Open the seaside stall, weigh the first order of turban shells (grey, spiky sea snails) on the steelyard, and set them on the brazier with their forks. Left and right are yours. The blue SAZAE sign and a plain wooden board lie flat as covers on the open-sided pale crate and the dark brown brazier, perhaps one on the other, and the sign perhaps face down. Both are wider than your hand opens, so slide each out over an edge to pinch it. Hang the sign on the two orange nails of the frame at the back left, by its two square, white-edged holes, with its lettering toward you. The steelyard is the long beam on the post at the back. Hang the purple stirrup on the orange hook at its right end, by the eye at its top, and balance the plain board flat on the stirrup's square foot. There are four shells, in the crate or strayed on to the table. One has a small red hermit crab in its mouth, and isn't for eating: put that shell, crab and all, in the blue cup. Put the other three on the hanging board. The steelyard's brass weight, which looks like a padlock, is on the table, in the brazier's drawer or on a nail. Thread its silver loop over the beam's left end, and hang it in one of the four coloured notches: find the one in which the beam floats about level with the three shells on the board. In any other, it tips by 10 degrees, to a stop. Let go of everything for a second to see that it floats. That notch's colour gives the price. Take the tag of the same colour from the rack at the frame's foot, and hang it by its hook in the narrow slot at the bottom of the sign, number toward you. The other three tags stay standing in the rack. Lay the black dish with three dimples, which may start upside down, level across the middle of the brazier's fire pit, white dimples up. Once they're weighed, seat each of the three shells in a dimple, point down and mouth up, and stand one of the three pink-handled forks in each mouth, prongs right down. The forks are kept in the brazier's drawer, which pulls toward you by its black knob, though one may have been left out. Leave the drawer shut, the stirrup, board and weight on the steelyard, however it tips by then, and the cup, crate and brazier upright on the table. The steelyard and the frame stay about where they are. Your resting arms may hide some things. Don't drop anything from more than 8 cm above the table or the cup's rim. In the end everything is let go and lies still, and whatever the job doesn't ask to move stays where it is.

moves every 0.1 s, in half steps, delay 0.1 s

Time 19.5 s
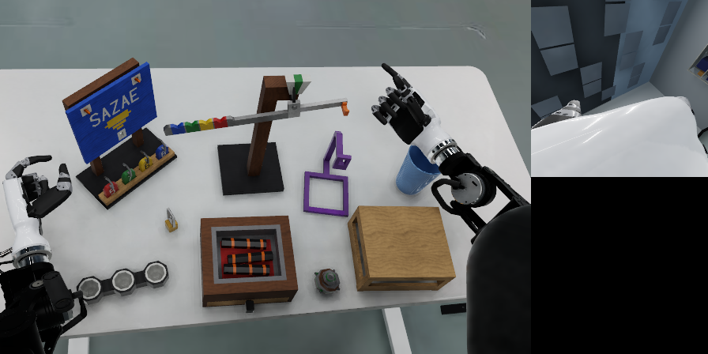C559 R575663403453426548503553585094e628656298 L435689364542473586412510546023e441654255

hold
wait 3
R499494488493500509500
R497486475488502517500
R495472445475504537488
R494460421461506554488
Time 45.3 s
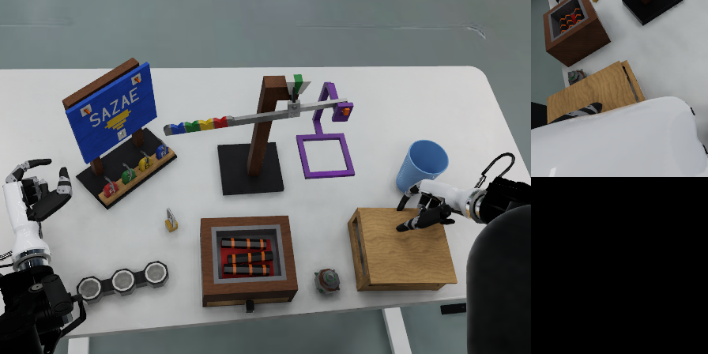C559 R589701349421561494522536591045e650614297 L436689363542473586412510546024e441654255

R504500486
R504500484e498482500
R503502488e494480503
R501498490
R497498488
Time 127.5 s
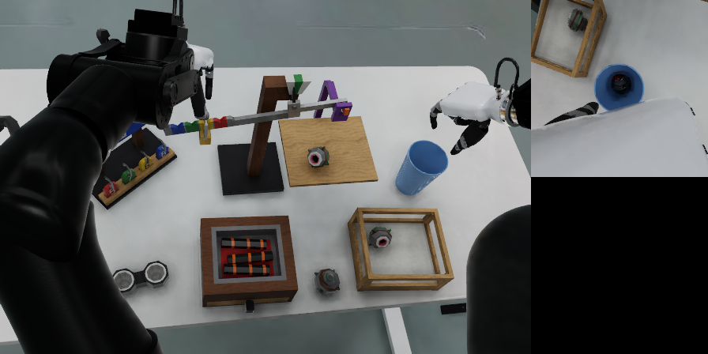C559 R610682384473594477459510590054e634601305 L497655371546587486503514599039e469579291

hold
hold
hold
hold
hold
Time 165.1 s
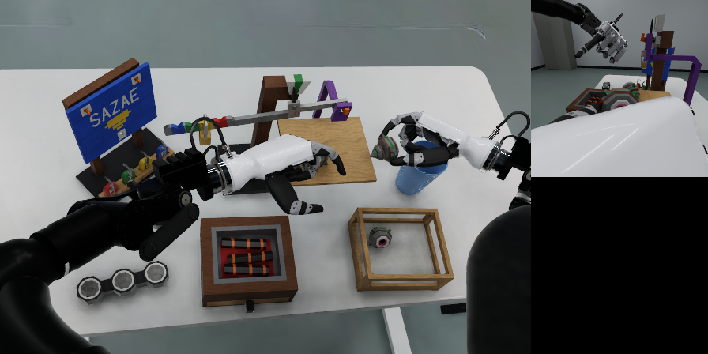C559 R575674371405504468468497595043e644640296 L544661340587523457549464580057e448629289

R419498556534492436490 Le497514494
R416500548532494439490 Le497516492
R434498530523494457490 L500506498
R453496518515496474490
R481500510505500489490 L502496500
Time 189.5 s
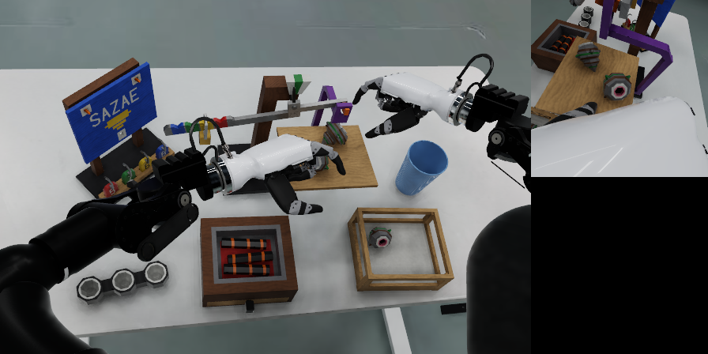C559 R568675385422559478464486592057e638629305 L544661340587523457549464580059e448631288

R564532451526496465500
R577542435531492459495
R579546427535486458500
R568556420537478462500
R557562414537470464500
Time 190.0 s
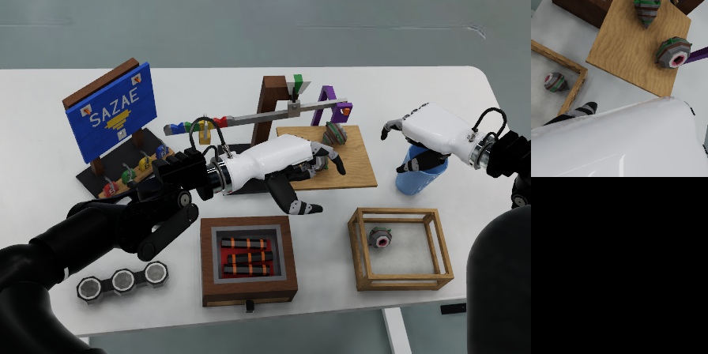C559 R586684370450587496446473580055e653626293 L544661340587523457549464580059e448631288

R533574409531464474500
R517578411526460483500
R502578418517462490500
R493574427513464496500
R490554450508474499500
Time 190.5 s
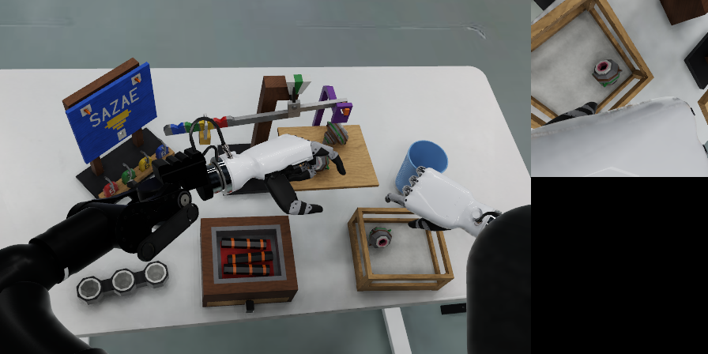C559 R589700352464593503421467551055e659627285 L544661340587523457549464580059e448631288

R492538467504484500500
R496516485502492500500
R499508494
hold
hold
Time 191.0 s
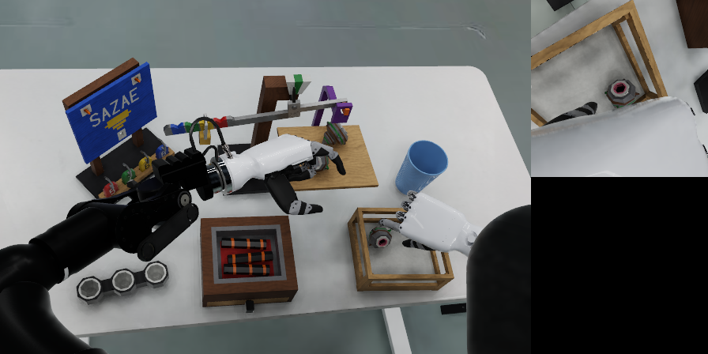C559 R588706347464593503416466542055e658631284 L544661340587523457549464580059e448631288

hold
hold
hold
hold
hold
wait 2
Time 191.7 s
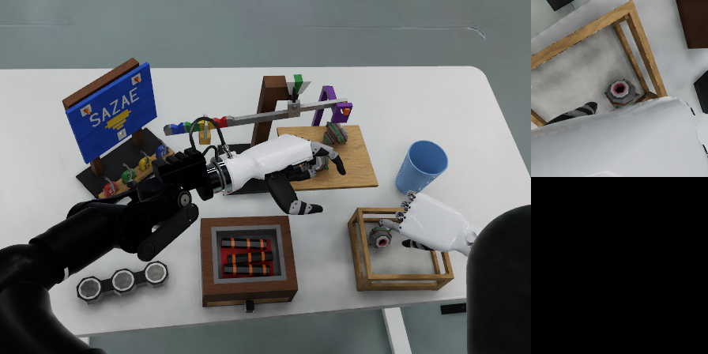C559 R588706347464593502416466542055e658631285 L544661340587523457549464580059e448631288

hold
hold
hold
hold
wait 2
R498508500
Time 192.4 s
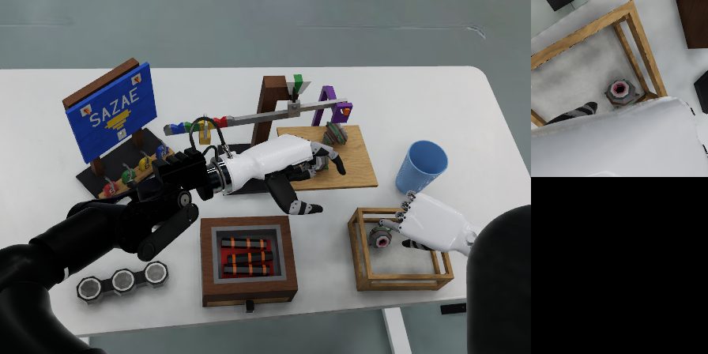C559 R588706347464593502416466542055e658631285 L544661340587523457549464580059e448631288

R494516501
R494516499
R492514499
R492516499
R492516499
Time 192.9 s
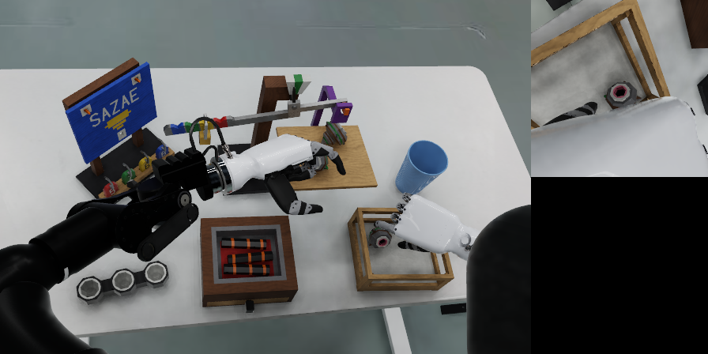C559 R587709347464593502416466542055e657633286 L544661340587523457549464580059e448631288

R494514499
R494514499
R494514499
R494512499
R496506500
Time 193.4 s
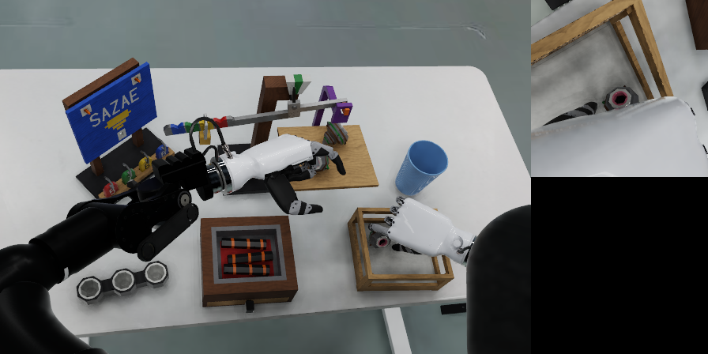C559 R585713347464593502416466542055e655636287 L544661340587523457549464580059e448631288

hold
hold
hold
hold
R500500498500500500460
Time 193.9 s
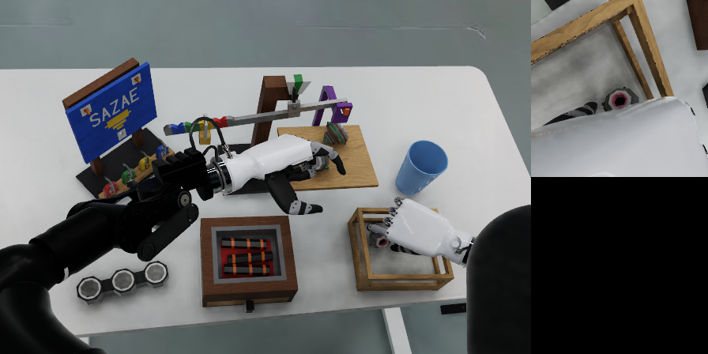C559 R585713347464593502416466542055e655637287 L544661340587523457549464580059e448631288

R500500498500500500460
R500500500500500500464
R500500500500500500464
R500500500500500500464
R500484500
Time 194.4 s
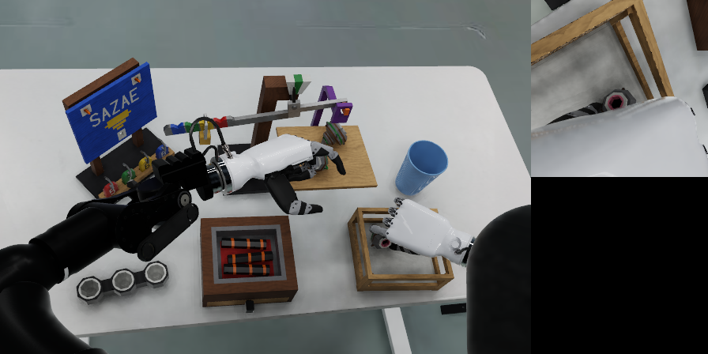C559 R585713347464593502416466542041e655636287 L544661340587523457549464580059e448631288

R500470500
R501448504
R503436504
R501448504
R501466504
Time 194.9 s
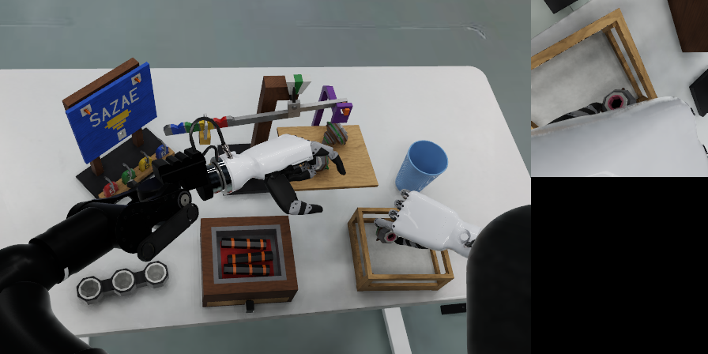C559 R585704347464593502416466542041e658631285 L544661340587523457549464580059e448631288

R502484502
R502490502
R502496502
hold
hold
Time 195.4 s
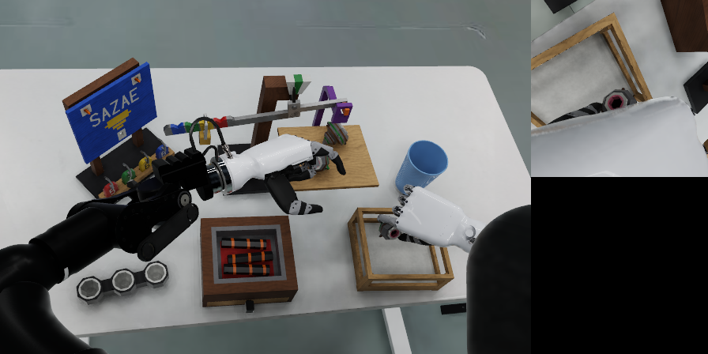C559 R585701347464593502415466542041e659629284 L544661340587523457549464580059e448631288

R502498502
hold
hold
hold
hold
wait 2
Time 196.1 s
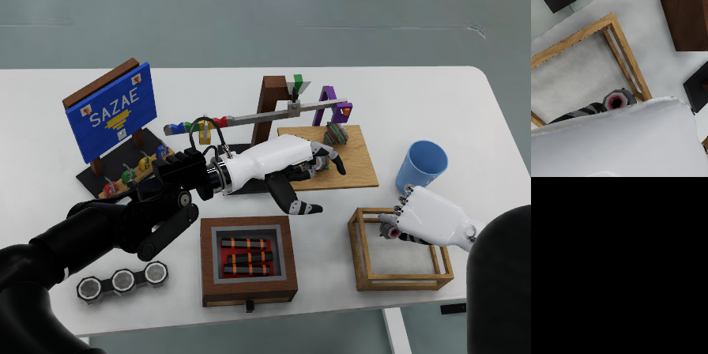C559 R585701347464593502416466542041e659629284 L544661340587523457549464580059e448631288

hold
hold
hold
hold
hold
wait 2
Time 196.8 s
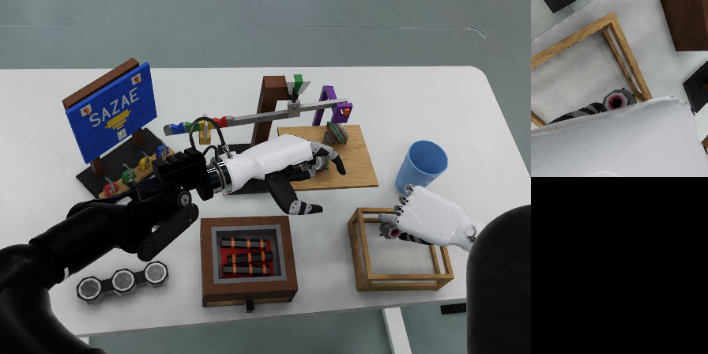C559 R585701347464593502416466542041e659629284 L544661340587523457549464580059e448631288

hold
hold
hold
hold
hold
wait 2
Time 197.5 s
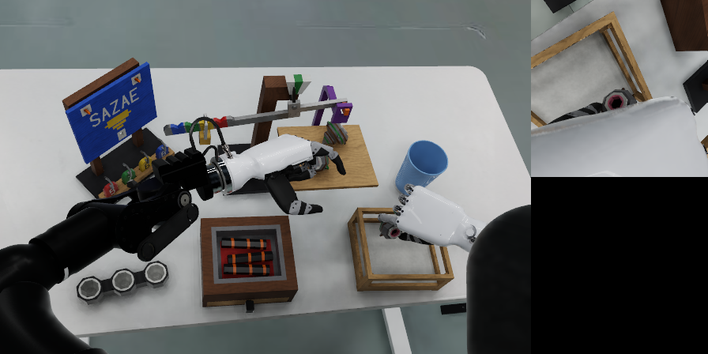C559 R585701347464593502416466542041e659628284 L544661340587523457549464580059e448631288

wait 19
R498488502495506507490
R494476503490508515490
R487446506480516532490
R485422510472526545490
R482404514467530552490
R481400510465530556490
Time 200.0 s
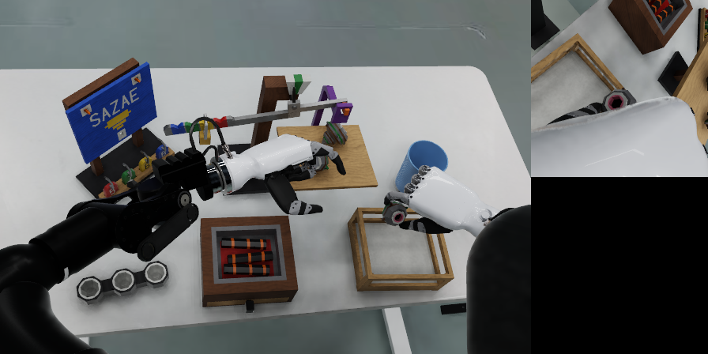C559 R582688349440580495435455561041e660627282 L544661340587523457549464580059e448631288

R476414517467528554490
R471430525469526553490
R453460541474524551490
R437484555478520550490e466578534
R428512564482516544490e447600542
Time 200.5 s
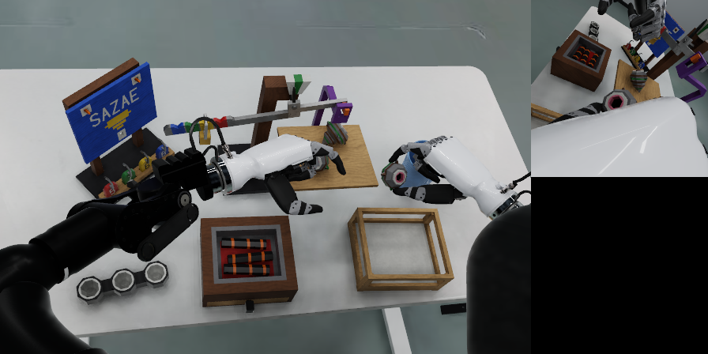C559 R575671357409540498478453586041e659629283 L544661340587523457549464580059e448631288

R425528567487514541490
R440526549490508529490
R456514529494504517490
R480504514497502508490
R490500503e492518497
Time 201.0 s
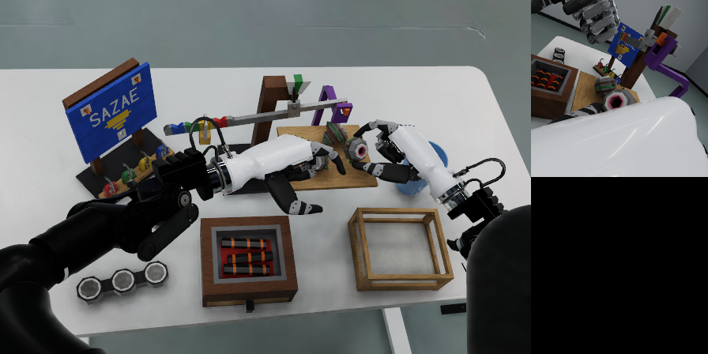C559 R562676370402517505498458591041e647647290 L544661340587523457549464580059e448631288

R496498500e497512494
R496502498
R496500498
R494500497
R496498498
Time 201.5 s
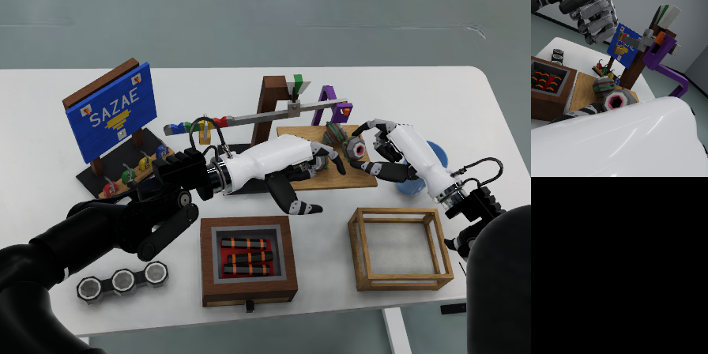C559 R561676370401516505498459591041e646648290 L544661340587523457549464580059e448631288

hold
hold
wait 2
R500514500506506497490
R502526498511512493490
R499530496505508495490
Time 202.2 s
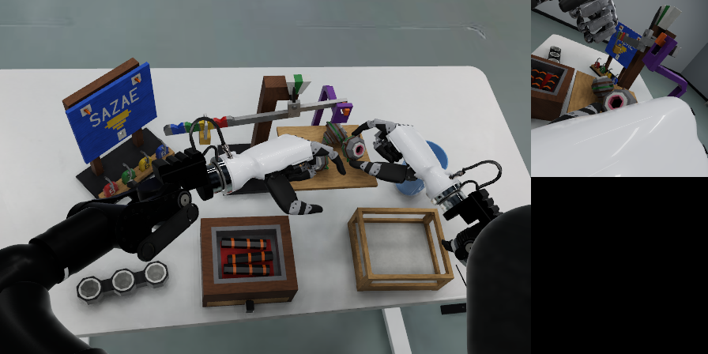C559 R561677370402517509500455589041e646650290 L544661340587523457549464580059e448631288

R498522498502504498490e490532483
R500516500e491536479
R502518498
R500510498
hold
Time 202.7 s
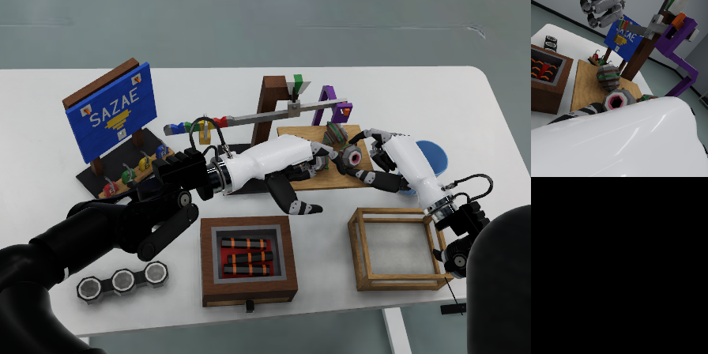C559 R561681369402519512502453588041e644655287 L544661340587523457549464580059e448631288

R500502500500500500514
R500502500500500500508
R500502500500500500507
hold
hold
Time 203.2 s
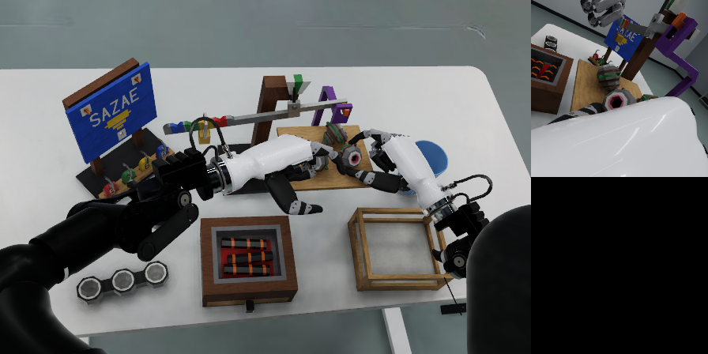C559 R561681369402519512502453588042e644655287 L544661340587523457549464580059e448631288

hold
R500500500500500500506
R500500500500500500506
hold
hold
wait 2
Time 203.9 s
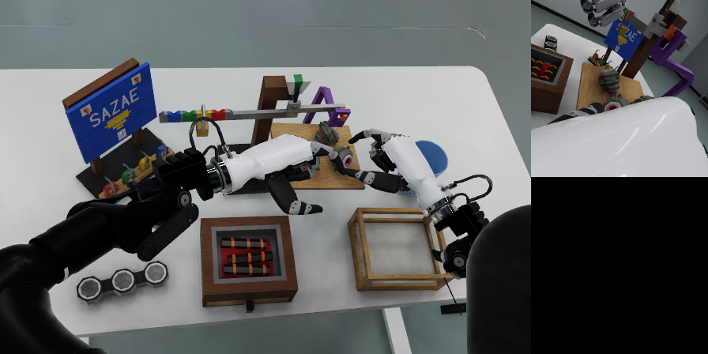C559 R561681369402519512502453588044e644655287 L544661340587523457549464580059e448631288

R500500500500500500513
R500500500500500500513
R500500500500500500508
hold
hold
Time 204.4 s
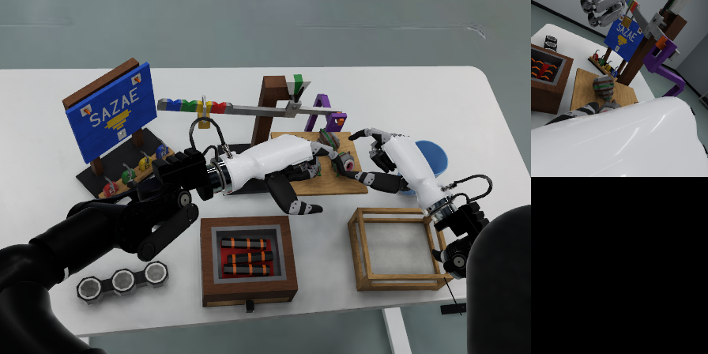C559 R561681369402519512502453588054e644655287 L544661340587523457549464580059e448631288

hold
R514498498
R529494495
R547492494e526500469
R554492490e529500461
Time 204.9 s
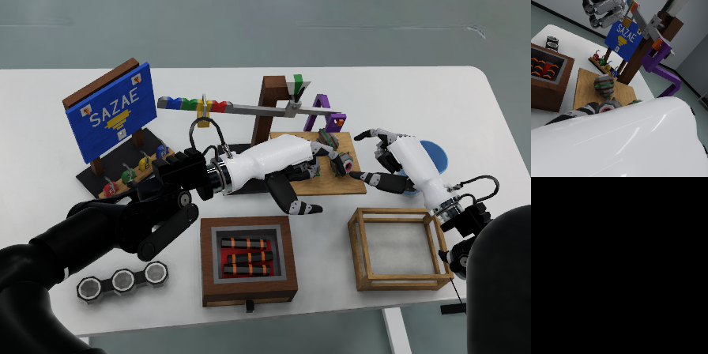C559 R566680369402518512502453588054e646654285 L544661340587523457549464580059e448631288

R545498493
R529500495
R512498497
R506498499
hold
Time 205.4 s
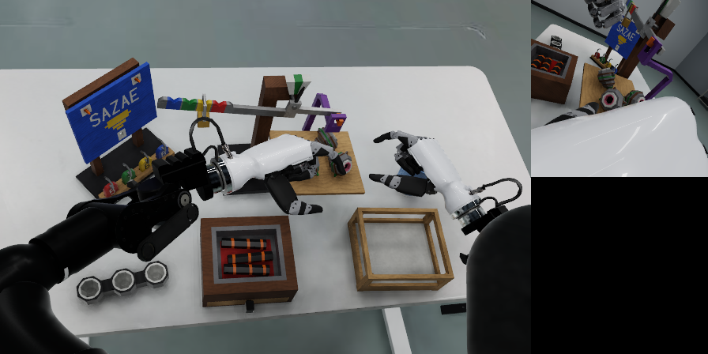C559 R572680368402518512502453588054e650654280 L544661340587523457549464580059e447631288

hold
hold
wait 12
L487504504498496498500
L475506507495490495500
L441514517488478486494
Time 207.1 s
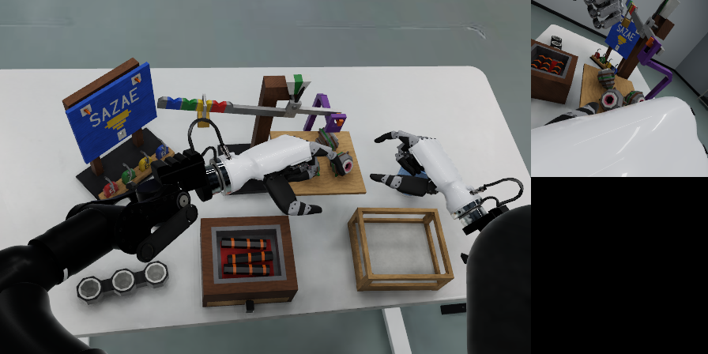C559 R572679368402518512502453588054e650654280 L543661340588522458547465581059e447631287

L416520524482468480494
L393534531476462479492
L383536532474458479494e468536432
L379530532474456479493e469530428
L380538522468456480495
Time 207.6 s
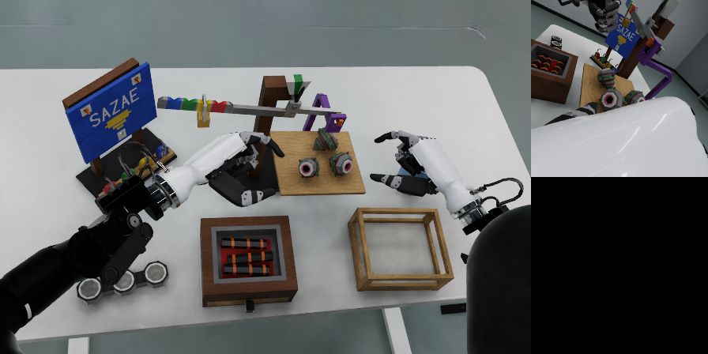C559 R572679368402518512502453588054e650654280 L522663349599498485514473595051e440636276

L382524524468456484494
L380512526469456486500
L389504531473462489495
L401502536475466489500
L447494556495488489492e513522510
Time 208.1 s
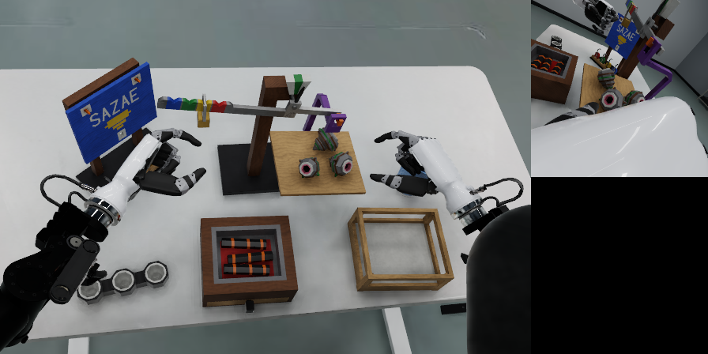C559 R572679368402518512502453588054e650654280 L493666358596484524475500597039e434636265

L483492572511506491494e538552549
L507500561511508489500
L514494546511508493500
L511494524506506497500
L507496511
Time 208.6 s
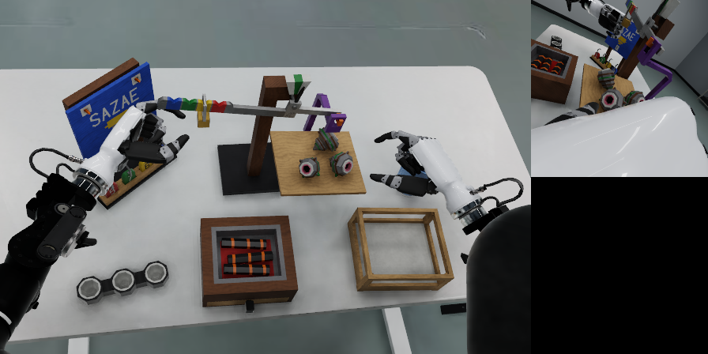C559 R572679368402518512502453588054e650654280 L489665370595477522477496597031e440642272

L504498500
hold
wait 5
L506498503
L510498503
L512498501
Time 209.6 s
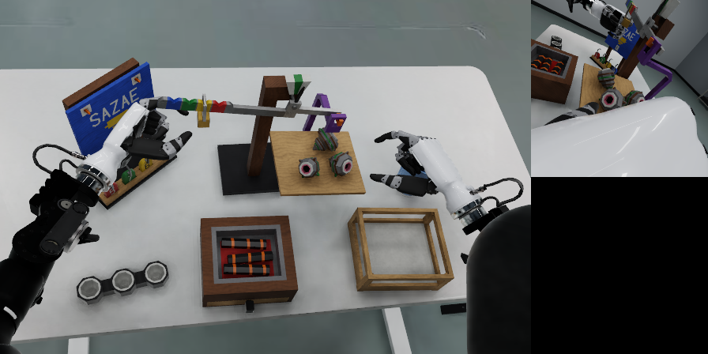C559 R572679368402518512502453588054e650654280 L490665371595476521477496597031e441642273

L514498502
L514498502
L514496504
L514496504e506516497
L514496504e506516497
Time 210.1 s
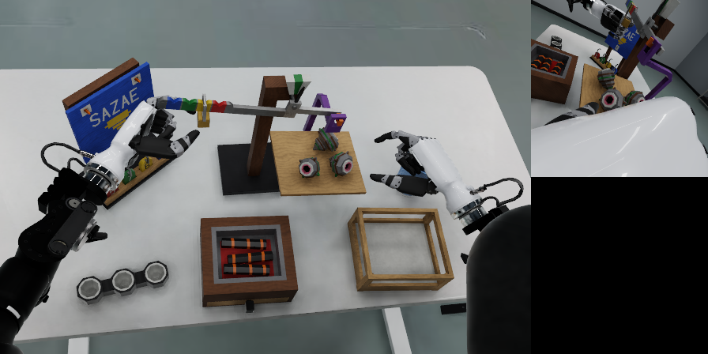C559 R572679368402518512502453588054e650654280 L493662372595477521477494597031e441643273

L510508497
L510508499
L510502501
L514500502
L514500502
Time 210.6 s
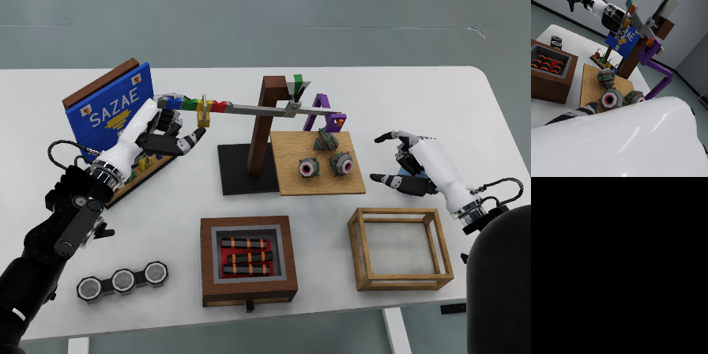C559 R572679368402518512502453588054e650654280 L495663372595476521477496597031e442644273

L510500501
L506500501
hold
hold
hold
L500500500502500500471
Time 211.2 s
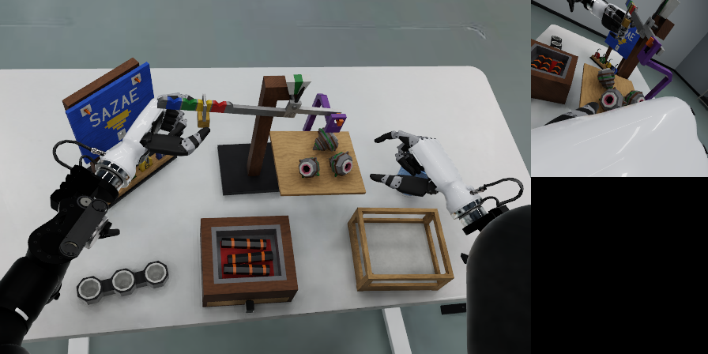C559 R572679368402518512502453588054e650654280 L497663372595476521477496597031e442645273

L500500500502500500471
L498500502500500500487
L498500502500500500487
L500500500500500500487
L499490496494498497490
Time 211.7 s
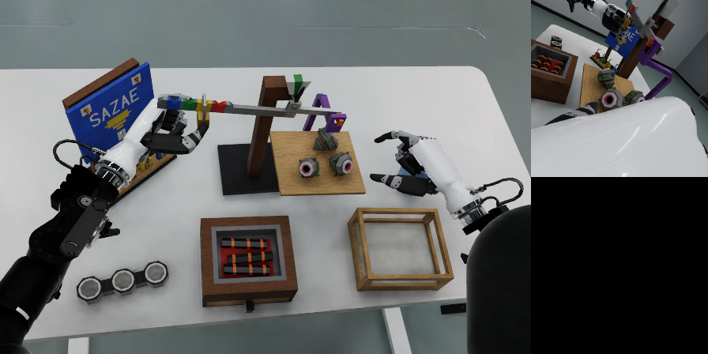C559 R572679368402518512502453588054e650654280 L497663372595476521478495597017e442644273

L499480494489494495490
L481480492494496497490
L467490492
L466502496
L474510497
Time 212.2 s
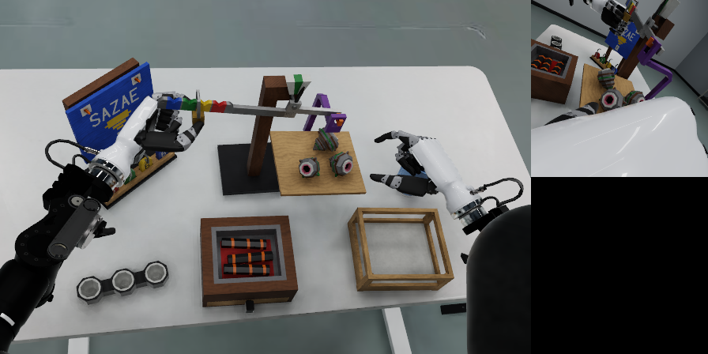C559 R572679368402518512502453588054e650654280 L494660371594475523476500597017e440643271

L486520496
L492526499
L498530498
L500532498
L500534498
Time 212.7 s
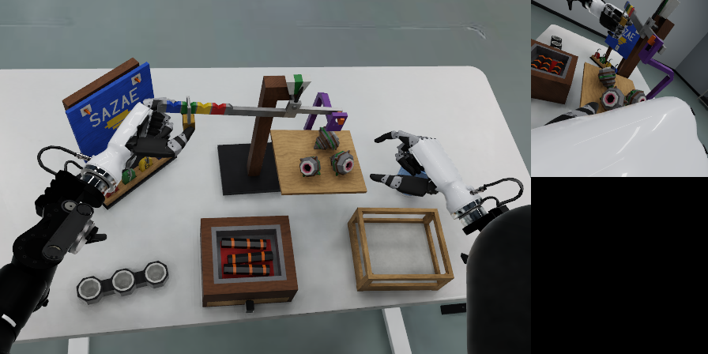C559 R572679368402518512502453588054e650654280 L491664371594475524475499597017e441644271

L500532500
L500520500
L500510498
L498504498
L498504498
